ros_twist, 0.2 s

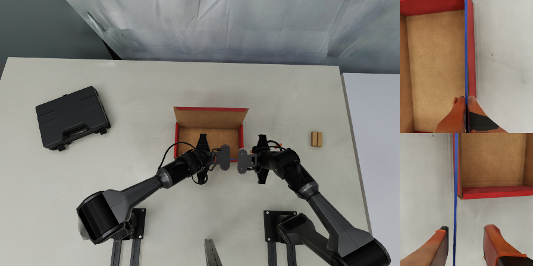R 232 -172 149, 23 13 -96, 97 -2 23, 33. L 229 -2 147, 20 -22 -95, -98 3 -22, 2. Camera 60 22 971, 31 0 -95, 2 -100 0

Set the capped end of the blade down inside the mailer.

right_twist: {linear: {x: -0.006, y: -0.046, z: 0.034}, angular: {x: 0.02, y: 0.05, z: -0.30}}
right_gripper: {position: 0.034}
left_twist: {linear: {x: 0.000, y: 0.000, z: 0.000}, angular: {x: 0.00, y: 0.00, z: 0.00}}
left_gripper: {position: 0.000}
